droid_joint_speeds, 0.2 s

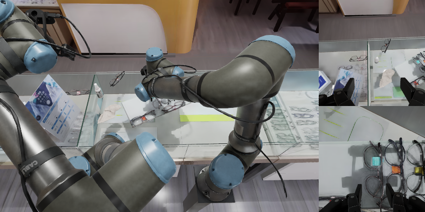R joints -46 -105 -114 -52 91 19, 455 -15 61, 0 0 -100, 43 -90 0, 50. L joints -46 -55 -109 -85 72 42, 380 343 420, 49 -1 -87, -2 -100 0, 88. Camera -196 -28 916, 57 -1 -82, -2 -100 0

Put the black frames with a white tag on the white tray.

[0.04, -0.37, 0.61, -0.22, 0.01, 0.58, 0.43, 0.00, 0.00, 0.00, 0.00, 0.00, 0.00, 0.00]
